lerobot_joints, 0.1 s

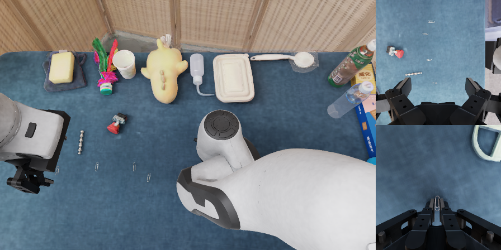R joints 8 19 12 -144 -12 162 91, 429 -79 20, 1 0 -100, -97 26 -1, 7. L joints -1 -41 1 -154 0 112 45, 327 249 305, -1 -1 -100, -100 -1 1, 85. Camera 233 -34 834, 35 4 -93, 12 -99 0
{"right_j1.pos": 7.9, "right_j2.pos": 18.5, "right_j3.pos": 11.5, "right_j4.pos": -143.8, "right_j5.pos": -12.5, "right_j6.pos": 161.9, "right_j7.pos": 91.2, "right_grip.pos": 8, "left_j1.pos": -0.9, "left_j2.pos": -41.1, "left_j3.pos": 0.8, "left_j4.pos": -153.6, "left_j5.pos": -0.3, "left_j6.pos": 112.3, "left_j7.pos": 44.8, "left_grip.pos": 100}

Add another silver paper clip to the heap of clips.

{"right_j1.pos": 5.1, "right_j2.pos": 13.5, "right_j3.pos": 15.8, "right_j4.pos": -146.6, "right_j5.pos": -10.1, "right_j6.pos": 159.3, "right_j7.pos": 85.5, "right_grip.pos": 0, "left_j1.pos": -0.9, "left_j2.pos": -41.1, "left_j3.pos": 0.8, "left_j4.pos": -153.6, "left_j5.pos": -0.3, "left_j6.pos": 112.3, "left_j7.pos": 44.8, "left_grip.pos": 100}
